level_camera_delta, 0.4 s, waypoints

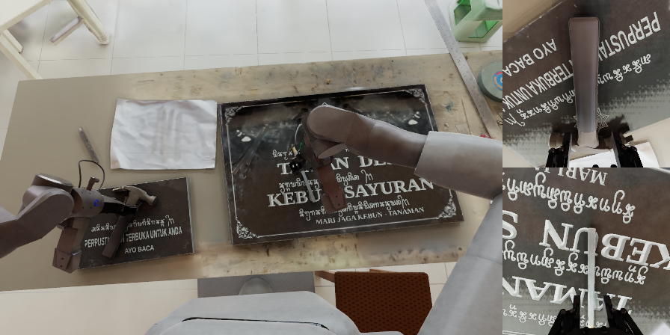R 126 806 215, 0 100 0, -95 0 -30, 28. L -345 787 116, 5 99 12, -94 0 34, 50. Camera 855, -2 96 26, 100 2 0

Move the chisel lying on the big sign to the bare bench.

R502516500500499500501 L506529500500501500501
